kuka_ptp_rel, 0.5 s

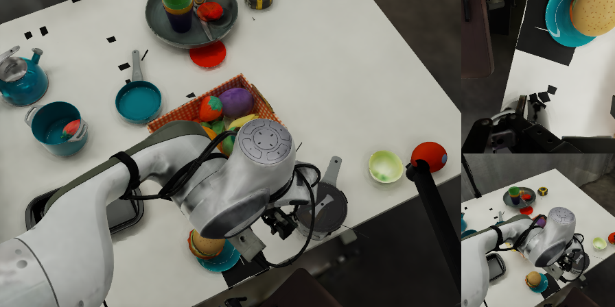R joints 60 56 -92 -151 71 121 -4, 307 -257 150, 0 -4 -100, 99 14 0, 88. Camera 115 -58 1040, 34 -23 -91, -57 -82 0

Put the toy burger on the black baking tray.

PTP_REL {A1 11.42, A2 2.01, A3 5.25, A4 -1.34, A5 6.03, A6 -0.76, A7 10.08}
GRIP(88.4)
